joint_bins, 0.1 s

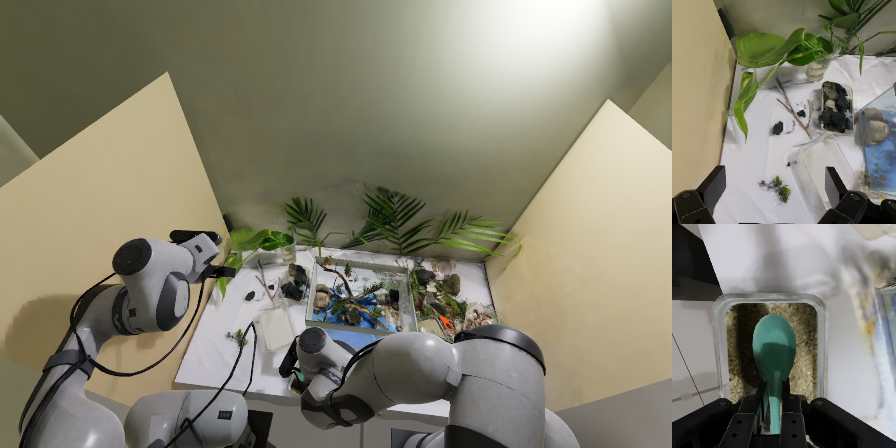R joints 34 0 31 -156 3 154 -11, 167 50 70, -3 -1 -100, 95 -31 -2, 16. L joints 6 -63 7 -161 1 126 7, 349 373 389, 47 0 -88, 4 -100 3, 88. Camera -73 -5 1109, 68 4 -73, 10 -99 3

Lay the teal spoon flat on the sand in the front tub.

128 128 128 128 128 128 128 9 128 128 128 128 128 128 128 255
